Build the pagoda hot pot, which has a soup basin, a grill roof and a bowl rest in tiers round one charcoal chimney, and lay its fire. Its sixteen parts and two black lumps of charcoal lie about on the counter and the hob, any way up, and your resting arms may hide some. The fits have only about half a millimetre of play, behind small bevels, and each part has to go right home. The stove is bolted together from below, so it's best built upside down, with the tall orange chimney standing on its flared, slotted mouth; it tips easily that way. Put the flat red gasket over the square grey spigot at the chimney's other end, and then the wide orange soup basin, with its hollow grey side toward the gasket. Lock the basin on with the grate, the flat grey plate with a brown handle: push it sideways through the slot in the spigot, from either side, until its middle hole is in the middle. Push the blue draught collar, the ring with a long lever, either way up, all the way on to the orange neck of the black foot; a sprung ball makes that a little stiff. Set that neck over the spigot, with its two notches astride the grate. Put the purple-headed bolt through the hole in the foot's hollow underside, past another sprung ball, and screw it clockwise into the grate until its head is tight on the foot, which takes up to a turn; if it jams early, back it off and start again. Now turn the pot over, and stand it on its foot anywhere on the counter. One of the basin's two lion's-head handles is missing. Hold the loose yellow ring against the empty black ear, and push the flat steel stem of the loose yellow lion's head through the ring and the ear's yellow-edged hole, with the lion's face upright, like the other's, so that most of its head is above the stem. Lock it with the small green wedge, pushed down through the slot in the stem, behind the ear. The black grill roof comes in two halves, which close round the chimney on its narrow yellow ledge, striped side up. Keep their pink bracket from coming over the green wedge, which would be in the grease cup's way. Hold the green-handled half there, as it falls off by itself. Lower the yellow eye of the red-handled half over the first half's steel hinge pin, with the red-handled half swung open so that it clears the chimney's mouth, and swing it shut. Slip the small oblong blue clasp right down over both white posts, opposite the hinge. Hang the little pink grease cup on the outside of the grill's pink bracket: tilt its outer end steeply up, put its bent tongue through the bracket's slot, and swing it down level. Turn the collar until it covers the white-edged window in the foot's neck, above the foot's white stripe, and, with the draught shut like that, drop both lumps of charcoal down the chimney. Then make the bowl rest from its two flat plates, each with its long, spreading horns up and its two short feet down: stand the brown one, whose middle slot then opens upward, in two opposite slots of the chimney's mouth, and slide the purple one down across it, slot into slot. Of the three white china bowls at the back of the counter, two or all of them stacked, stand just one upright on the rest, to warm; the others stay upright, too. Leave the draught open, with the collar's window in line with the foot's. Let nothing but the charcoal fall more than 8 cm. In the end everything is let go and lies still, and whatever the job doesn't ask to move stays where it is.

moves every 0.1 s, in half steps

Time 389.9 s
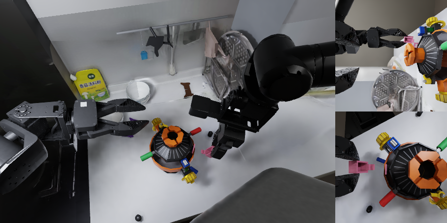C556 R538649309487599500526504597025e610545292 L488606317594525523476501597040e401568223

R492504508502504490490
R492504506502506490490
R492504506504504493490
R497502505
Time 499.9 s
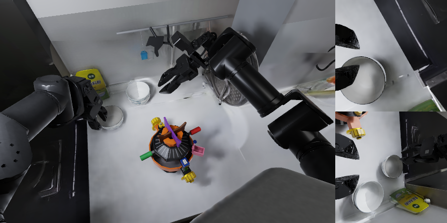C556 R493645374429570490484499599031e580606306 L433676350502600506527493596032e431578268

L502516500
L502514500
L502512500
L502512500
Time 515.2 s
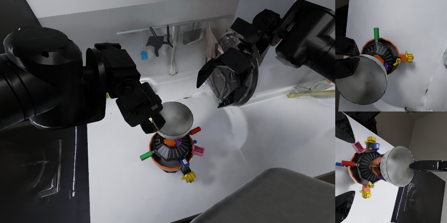C556 R530619337441570460444499583093e623582298 L494618312522597513586475545002e429534241

L499512498
L499510498
L499510498
L500510500
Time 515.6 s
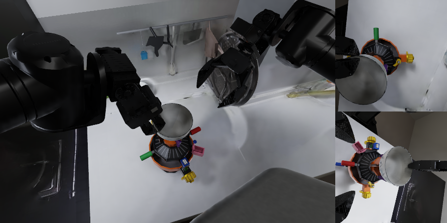C556 R530619337441570460444499583093e623582298 L494620312522597513586475545002e429535241

L500510500
L500506500
L500508498
L500510498
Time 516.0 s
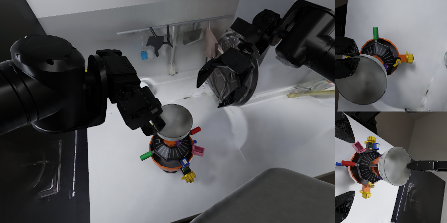C556 R530619337441570460444499583093e623582298 L494621312522597513586474545002e429535241

L499510498
L498508500
L500508500
L500510500
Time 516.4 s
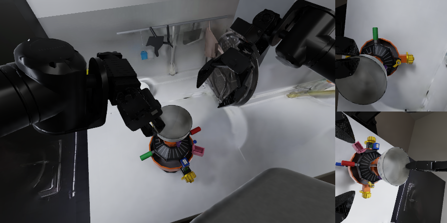C556 R530619337441570460444499583093e623582298 L494623312522597513586474545002e428535241

L500506498
L500504498
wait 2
L500502498499500498531
L500502498499500498531
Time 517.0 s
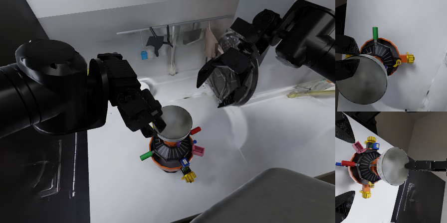C556 R530619337441570460444499583093e623582298 L494623312522597513585474545014e428536242

L498502500498500500524
L498502500500500500509
hold
hold
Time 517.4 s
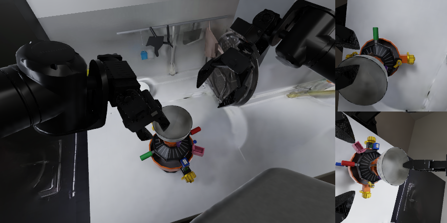C556 R530619337441570460444499583093e623582298 L494624312523597512585474545030e428536242

hold
hold
L498486501
L496474499
L498468500
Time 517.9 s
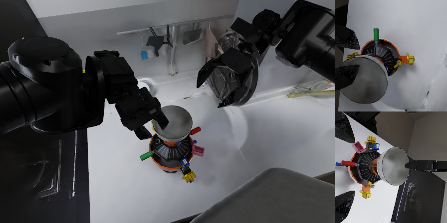C556 R530619337441570460444499583093e623582298 L493621312523597512585474546030e428535241

L500474500
L498474500
L498470500
L498466500
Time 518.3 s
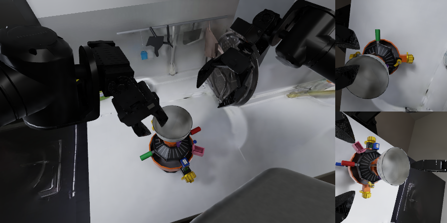C556 R530619337441570460444499583093e623582298 L493616311523597512585474546030e428534239

L498468500
L498468500
L498466500
L500472500
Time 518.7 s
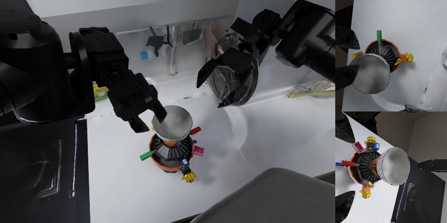C556 R530619337441570460444499583093e623582298 L492610311523597512585474546030e428533238

L502484500
L500494498
hold
hold
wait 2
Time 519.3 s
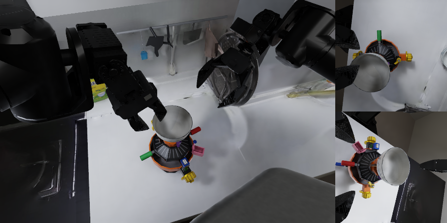C556 R530619337441570460444499583093e623582298 L492609311523597513585474545030e428533237

R500490500 L495490497500500500540
R500482500 L489480495500500500540
R500478500 L484474498500500500540
R499476498 L484472498500500500535
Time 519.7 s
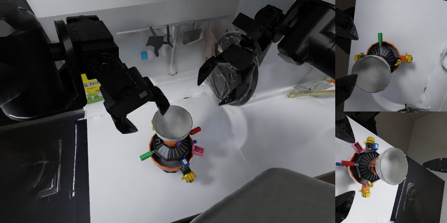C556 R530615338440570461444499583093e623581298 L489605310522597512586475545074e427533235

R499476498 L484474498500498500524
R499476498 L486474499502498499514
R498478500 L484474498502500499505
R498478500 L484474496
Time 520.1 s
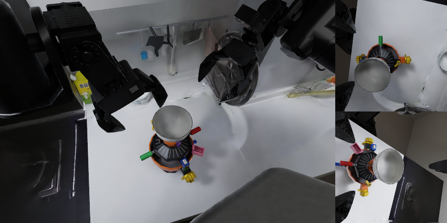C556 R530611338440570461444499583093e622579298 L486600309523597512585474545093e425533233

R499486498 L492484500
R499484498e498482500 L490484500
R499480498e496478499 L486478497
R500478502 L484474498
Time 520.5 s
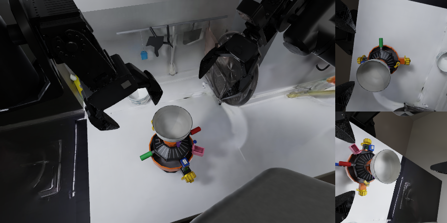C556 R530607338440570461444499583093e622576298 L484597308523597512585474545093e424533232

R498480500 L484474498
R499480498 L484474498
R499478498 L484474498
R498476500 L484474496e505490489
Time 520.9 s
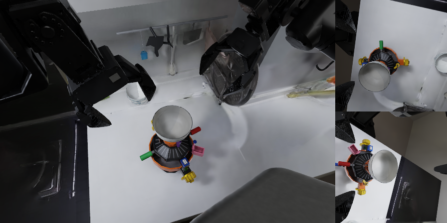C556 R530603338440570460444499583093e621575298 L481592307523597512585474545093e423533230

R498476500 L484474496e507488487
R499486498 L487484501
R499494498 L489488502
Re500486498 L488486497
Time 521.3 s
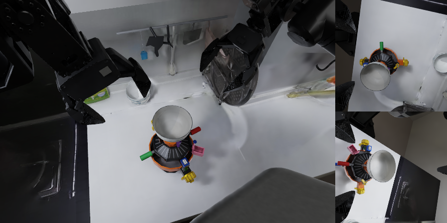C556 R529601337440570460444499583093e621573298 L478588307523597513585474545093e424532228

Re500484498 L488484499
L488484499
L490486500
L492486500e510490494
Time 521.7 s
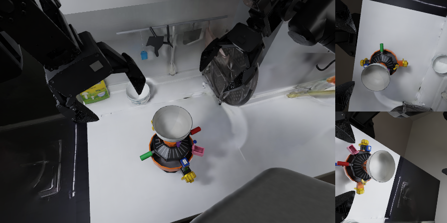C556 R529601338440570460444499583093e621572298 L476585306523597512585474545093e424532227

L492488498e510488494
L492490500
L492492500
L494492501
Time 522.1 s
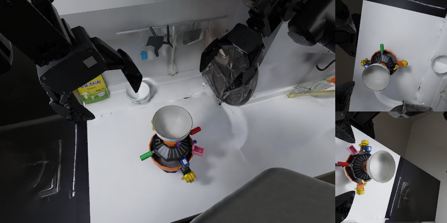C556 R529601337441570460444499583093e621571298 L475583306523597513585474545093e424531226

L494492501
Re501486496 L494494501
Re501484496 L494494499
L494492499e509490496
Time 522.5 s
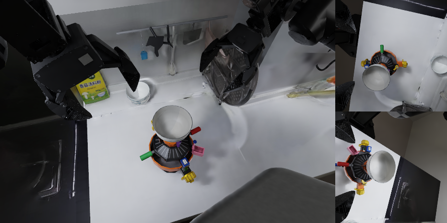C556 R529601337441570460444499583093e621570298 L474582306523597513585474545093e424531226

L494492501e511488496
L493494503
L496494501
L496494499
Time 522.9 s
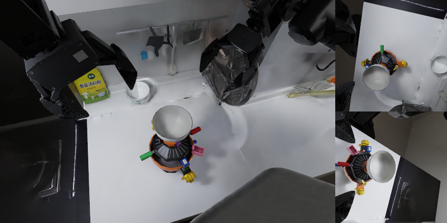C556 R529601337441570460444500583093e621570298 L473580305523596513585474545093e425529225

L494494499
L494494501
L496494501
hold
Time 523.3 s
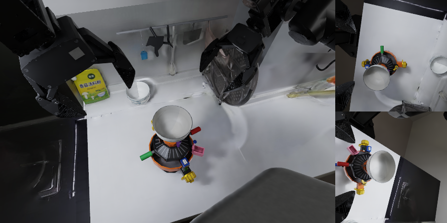C556 R529601337441570460444499583093e621570298 L472579305523597513585474545093e426529225

Le509492498
Le509492498
hold
hold
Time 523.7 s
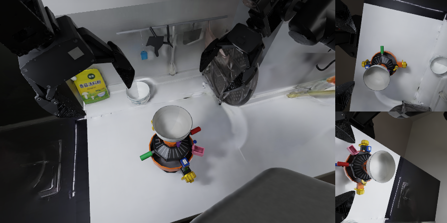C556 R529601337441570460444499583093e621570298 L472579305523597513585474545093e426529225

hold
hold
hold
hold
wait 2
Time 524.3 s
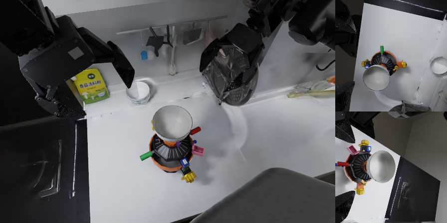C556 R529601337441570460444499583093e621570298 L472579305523597513585474545093e426528225

hold
hold
hold
hold
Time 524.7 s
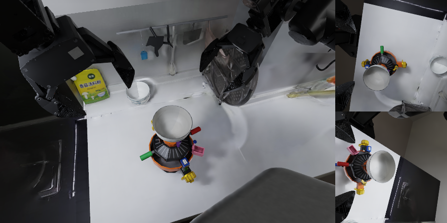C556 R529601337441570460444499583093e621570298 L472579305523597513585474545093e427528225

hold
hold
hold
hold
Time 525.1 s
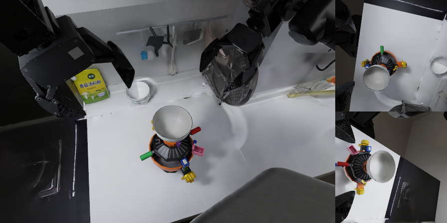C556 R529601337441570460444499583093e621570298 L472579305523597513585474545093e427528225

done
